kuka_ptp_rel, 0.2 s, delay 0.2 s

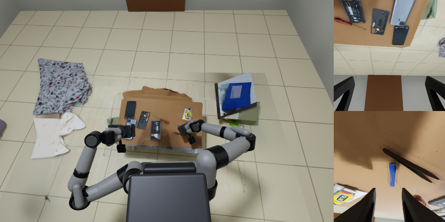R joints -54 51 -82 -109 -94 -29 -31, 392 -99 44, 38 18 -91, -45 90 -1, 33. L joints 50 78 113 -142 16 -66 -85, 281 247 327, 58 0 -81, -1 100 0, 89. Camera -118 -5 1226, 49 2 -87, -1 -100 -2

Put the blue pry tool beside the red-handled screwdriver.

R: PTP_REL {A1 0.90, A2 -1.37, A3 0.03, A4 2.30, A5 -1.55, A6 0.42, A7 1.56}
R: GRIP(31.6)
